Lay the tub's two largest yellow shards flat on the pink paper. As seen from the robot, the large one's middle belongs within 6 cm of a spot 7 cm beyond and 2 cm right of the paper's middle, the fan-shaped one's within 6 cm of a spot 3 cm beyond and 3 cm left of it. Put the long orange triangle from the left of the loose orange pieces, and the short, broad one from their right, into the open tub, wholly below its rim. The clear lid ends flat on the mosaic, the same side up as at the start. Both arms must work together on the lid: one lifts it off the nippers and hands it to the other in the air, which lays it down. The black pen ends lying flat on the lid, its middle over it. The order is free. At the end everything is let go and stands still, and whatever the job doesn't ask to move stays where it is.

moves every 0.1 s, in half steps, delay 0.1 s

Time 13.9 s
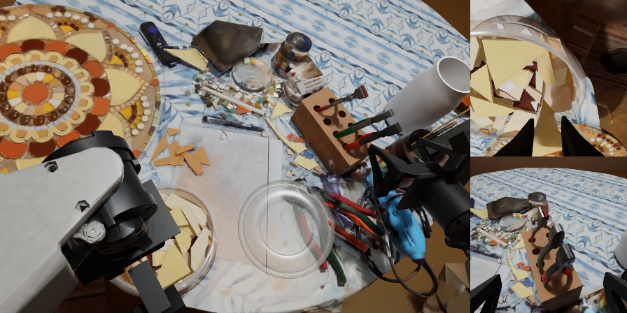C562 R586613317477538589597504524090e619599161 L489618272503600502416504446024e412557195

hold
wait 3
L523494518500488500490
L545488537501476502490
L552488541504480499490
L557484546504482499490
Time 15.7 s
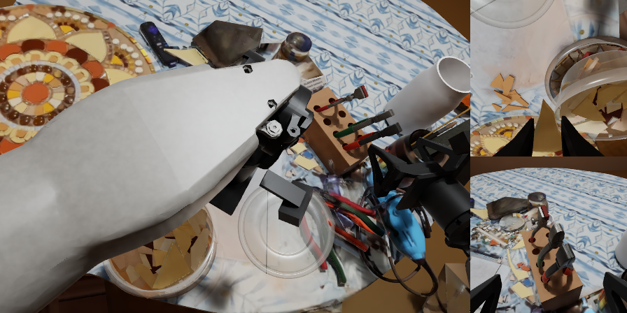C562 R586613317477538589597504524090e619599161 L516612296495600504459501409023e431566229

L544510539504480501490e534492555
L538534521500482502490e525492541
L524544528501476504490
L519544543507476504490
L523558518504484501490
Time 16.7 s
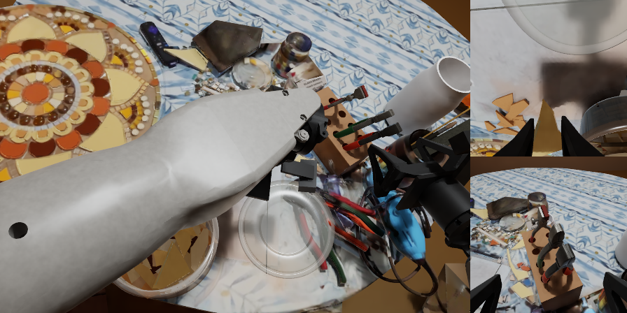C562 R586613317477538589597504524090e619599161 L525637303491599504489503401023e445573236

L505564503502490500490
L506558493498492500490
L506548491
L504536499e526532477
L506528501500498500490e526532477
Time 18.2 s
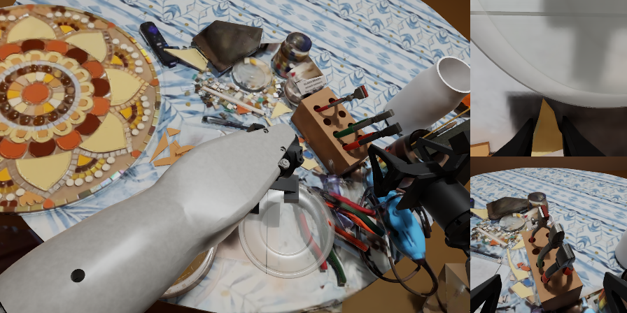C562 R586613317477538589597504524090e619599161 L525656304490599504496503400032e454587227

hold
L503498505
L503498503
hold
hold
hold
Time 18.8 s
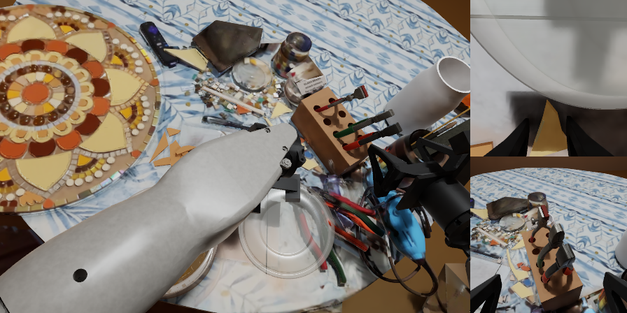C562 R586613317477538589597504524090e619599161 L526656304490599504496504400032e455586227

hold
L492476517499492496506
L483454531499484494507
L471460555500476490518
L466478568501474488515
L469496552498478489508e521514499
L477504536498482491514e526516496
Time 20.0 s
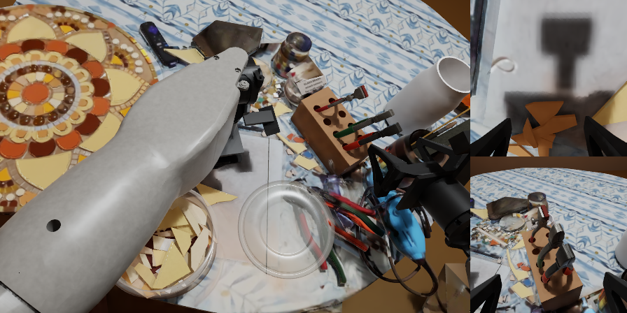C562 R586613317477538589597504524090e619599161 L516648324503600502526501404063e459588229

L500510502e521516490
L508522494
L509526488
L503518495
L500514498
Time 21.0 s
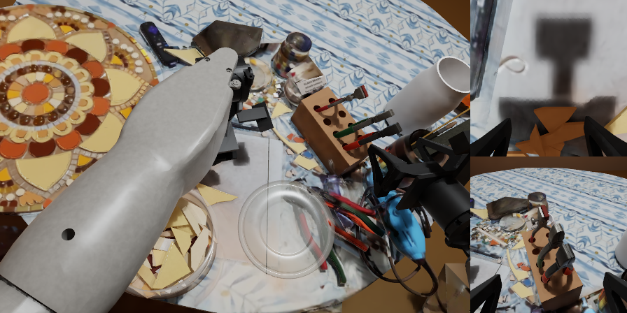C562 R586613317477538589597504524090e619599161 L516652324503600502528501404063e465591227

L503502497
hold
L506508493500494500489
L511514490500488500489
L511520490500490500493
L508522494
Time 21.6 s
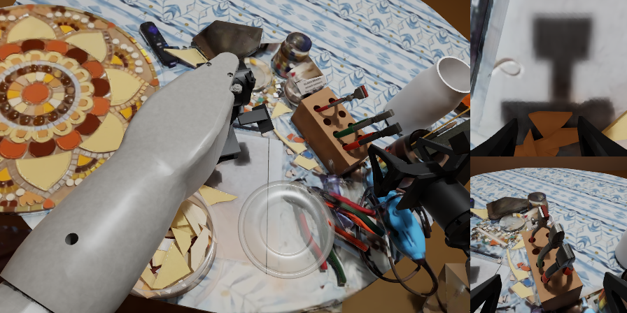C562 R586613317477538589597504524090e619599161 L517654323504600502532501405052e466593226

L502520499e527516488
L498516501e527516488
L504514499
L508514494
L503508497498502500476
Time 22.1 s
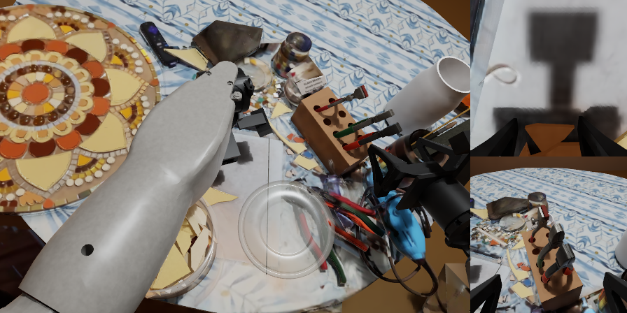C562 R586613317477538589597504524090e619599161 L517656324503600502533501406052e470595224

L501508496498502500476e512506494
L498508500500500502486e510506494
L501510496500500502488
L501508494500500502488
L499508494500500500488
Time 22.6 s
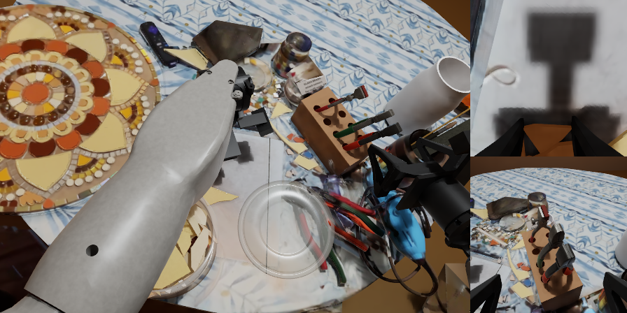C562 R586613317477538589597504524090e619599161 L517656324504600502532500405041e471596224

L504500499
L506494501
L511486507
L515478514
L512460511e512498511
L505444514e504498509
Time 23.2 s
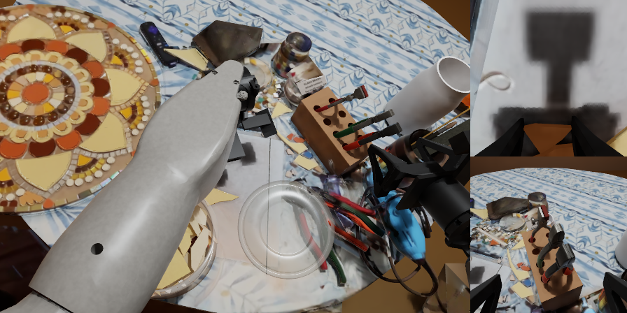C562 R586613317477538589597504524090e619599161 L519655323504600499532498405041e472595225

L499460512
L498482508
L497494503
L497496503
L497496503
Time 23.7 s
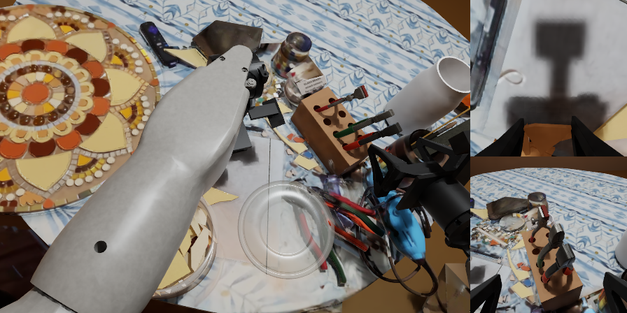C562 R586613317477538589597504524090e619599161 L520649325504600501532500405041e472595225

L497496503
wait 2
L492464484499502494490
L482430465499504487490
L468404453502506484490
L458402449502506484490
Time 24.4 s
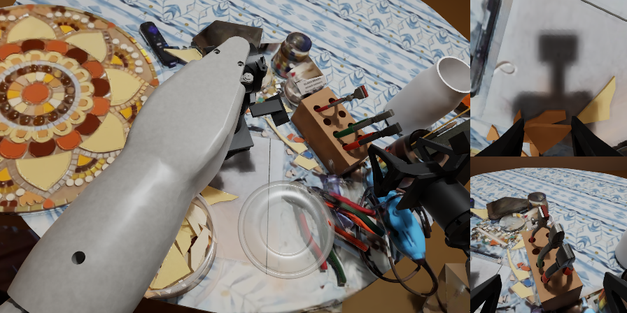C562 R586613317477538589597504524090e619599161 L518637320511599501530498405041e465594222

L460410433498508483490
L462420425497510485490
L462446425496510491490e412466457
L463468430497508497490e411460461
L458474433496506499490
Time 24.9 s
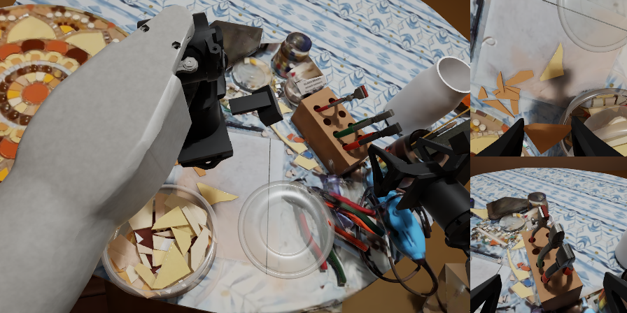C562 R586613317477538589597504524090e619599161 L511620303523597496521491403041e448589212

L464478463
L470490460498504501490e444464477
L475504439495508503490e435458468
L461502423493508504490
L456494461
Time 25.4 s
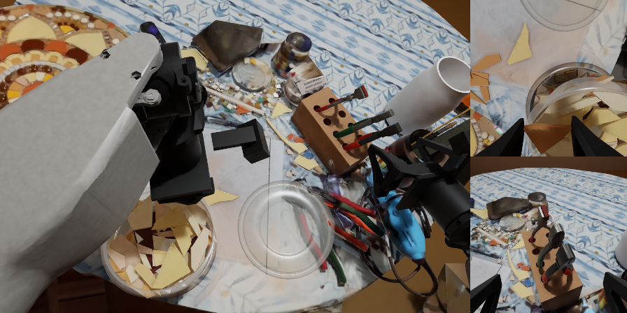C562 R586613317477538589597504524090e619599161 L503617290521597493517489402041e434581205

L467504457497504505490e453462473
L478512444495506503490e449456472
L470508435493506504490
L457500463499502506490
L475512474
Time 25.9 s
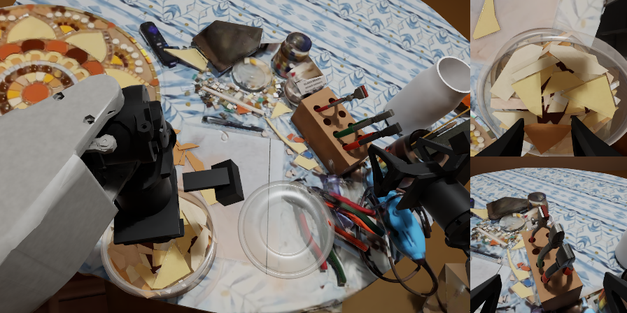C562 R586613317477538589597504524090e619599161 L495618279517598490515487402041e424573197

L489524477500502502490e480480487
L499528477e483482494
L494518482496502501490
L485504503
L492506500
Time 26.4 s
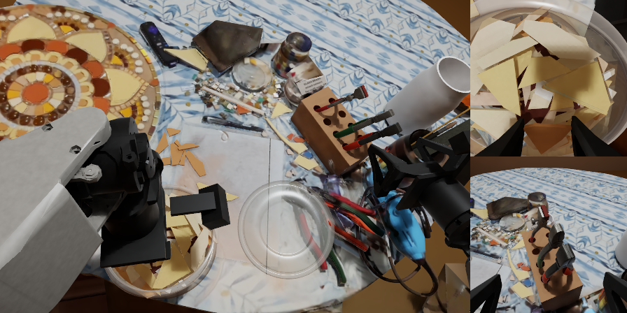C562 R586613317477538589597504524090e619599161 L495623275517598488514486402041e421570194

L495512495
L494514492500502502490e490488500
L494514488e490486500
L494506492498502500514
L495496505500500500509
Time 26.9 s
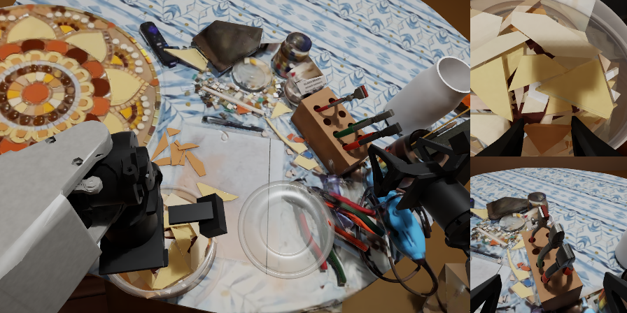C562 R586613317477538589597504524090e619599161 L494626273516598488513486402042e420569193

L498498501500500500506
L497498503
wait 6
L505476503502494492500
L509452506503488486500
L514462503505480481500
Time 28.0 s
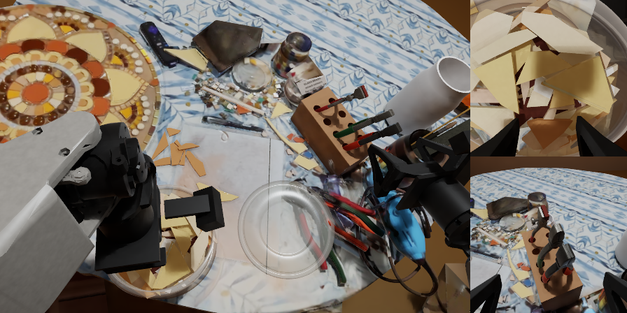C562 R586613317477538589597504524090e619599161 L494621276521597491517487402049e420569191

L523488491504476474500
L531508474501474471504
L535510471499470471500
L538502478499468471506
L543498483501464471500e550552427
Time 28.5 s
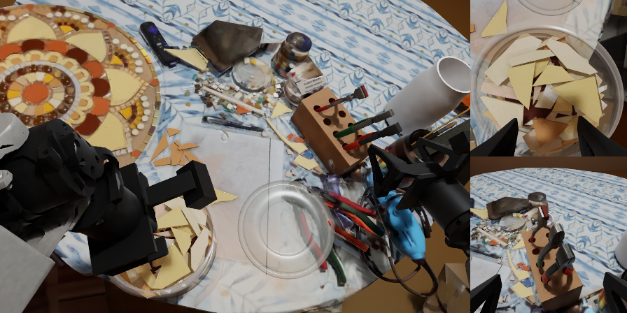C562 R586613317477538589597504524090e619599161 L497617276540591502536486408053e423573180

L541500481497470477500e550550436
L538502478496474481500e548546443
L533504481497482485500
L526504484496486489500
L519508490497492495500
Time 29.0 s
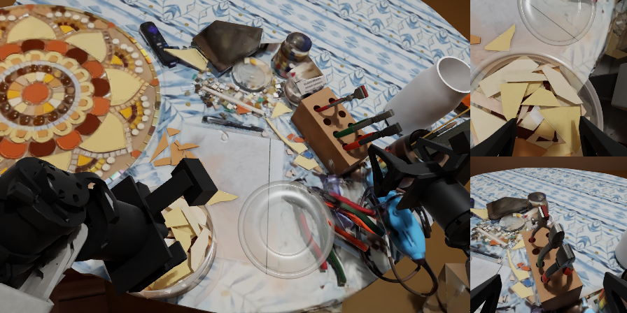C562 R586613317477538589597504524090e619599161 L503616274552585512551480416055e433583169

L515514489e608578468
L520518492e589562478
L520516492e559538483
L514512493
L503512495
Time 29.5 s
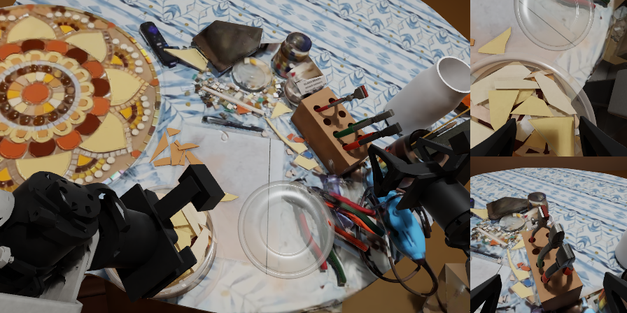C562 R586613317477538589597504524090e619599161 L506618273553584511551479417055e447592165

L500510498
L501508496
L500504498
hold
hold
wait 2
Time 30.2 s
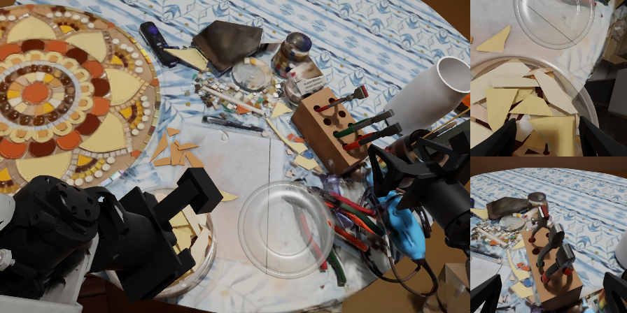C562 R586613317477538589597504524090e619599161 L505619273552585511552479417055e448593164

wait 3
L501514496500500500506
L499530494500498500505
L502534492
L504530491
L503516497e529514488
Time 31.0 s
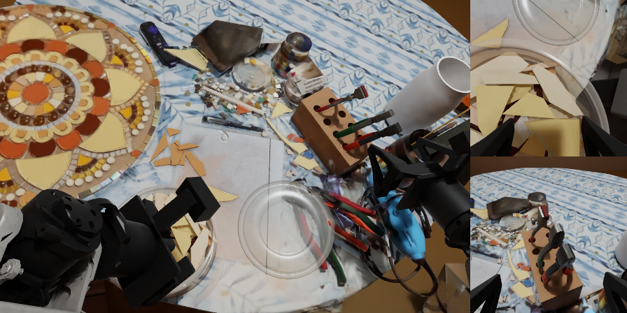C562 R586613317477538589597504524090e619599161 L505625272552585512552480417059e450594162

L503512497e531516491
L505514497
L503510495
L501510494498500500476
L501512494498500500476
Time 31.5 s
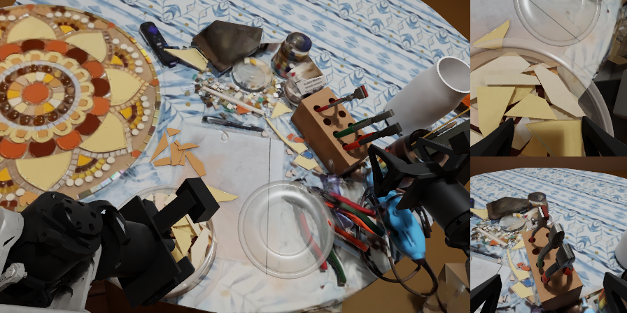C562 R586613317477538589597504524090e619599161 L505625273551585514553482417049e454596161

L504510491496500499486
L504508491496500499487
L504508491496500499487
L504508491
L504500493
L501492494
L500474498
L500460502
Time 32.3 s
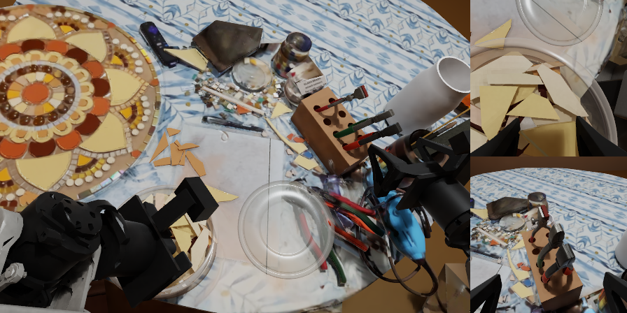C562 R586613317477538589597504524090e619599161 L505625272552584512553479418048e453595161

L494452509
L495444513
L495462513
L495478511
L497490505
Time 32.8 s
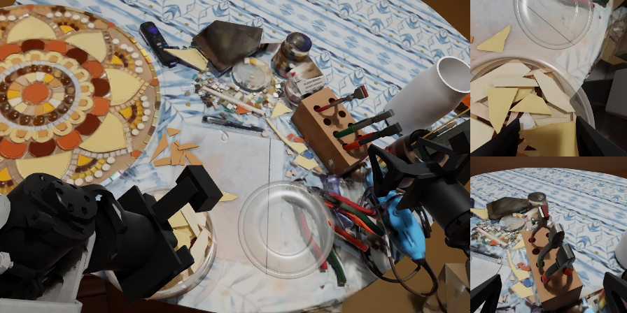C562 R586613317477538589597504524090e619599161 L504617273552585511553479418048e450594164

L497492503
L499492504
L499492504
L497494503
L500494502
L500496502
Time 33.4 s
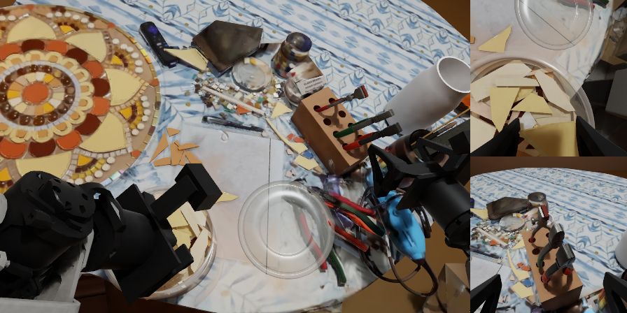C562 R586613317477538589597504524090e619599161 L504617273552585511552479418048e450594164

hold
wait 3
L500500502e500500502
L503500505500502498490e499500506
L510498511502502499490e498500510
L515496516505502497490e497500514
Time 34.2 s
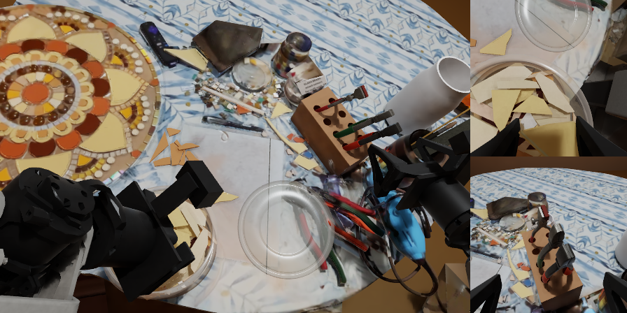C562 R586613317477538589597504524090e619599161 L505616274553584512552479417048e449594166

L520496519505502495490e496500518
L523496524505502495490e495500523
L526494529505502495490e493500529
L529490534507502496490e492500533
L531490536508502494490e491498537
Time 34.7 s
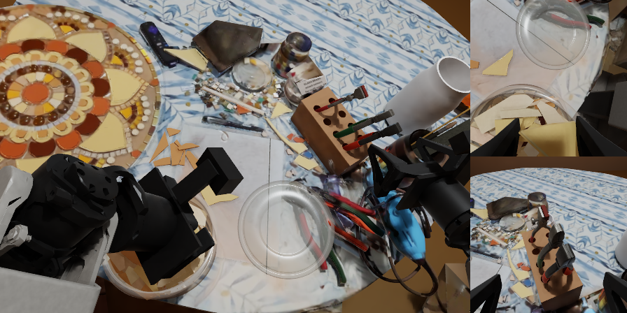C562 R586613317477538589597504524090e619599161 L512614280557581515549481415048e448594171

L534488539508502494490e491496539
L536488539508502494490e490496541
L538486542508500494490e488494544
L539486542508500492490e487492546
L537488544508500494490e487490548
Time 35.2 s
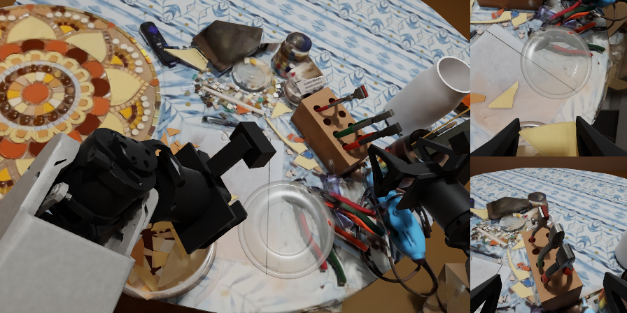C562 R586613317477538589597504524090e619599161 L523611288563575519547482414048e446593181

L535488543508498494490e486490550
L537488544505498495490e486488552
L536490541503498495490e486486552
L533490545505496495490e485484554
L529490544503494497490e484482552
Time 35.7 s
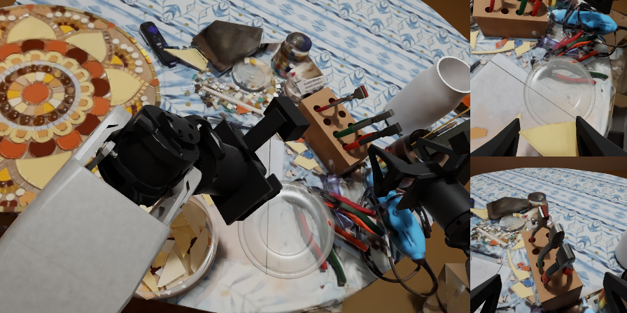C562 R586613317477538589597504524090e619599161 L533609297567570523548483414048e442590193

L523494540502494499490e484478552
L523496540500492498490e484478552
L517500541500492500490e484476552
L513504540500492502490e484474552
L507504539499490504490e484472550
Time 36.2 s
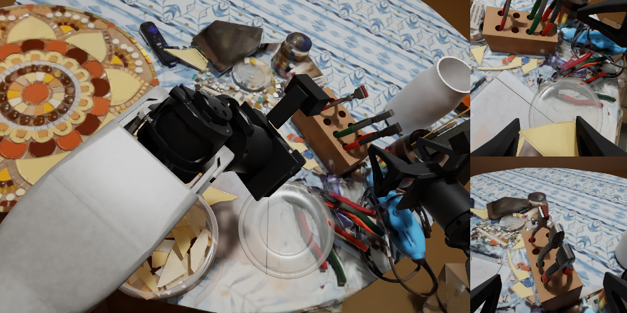C562 R586613317477538589597504524090e619599161 L540610306566570527554481418048e439585205

L504506536497488503490e483470547
L500508535497488505490e483470545
L494512536496488507490e486468544
L490512535496488507490e486468542
L484514533496488507490e485468538
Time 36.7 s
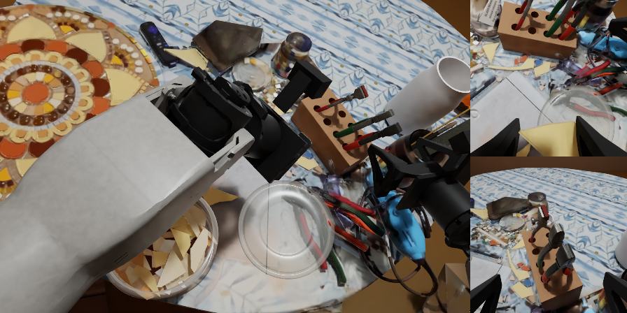C562 R586613317477538589597504524090e619599161 L540614313559575530564480426048e435577216

L481516530496488509490e486468536
L477516529495488511490e486468534
L475514527496488509490e486470532
L474514525498488510490e487470528
L470516522497488512490e488472524
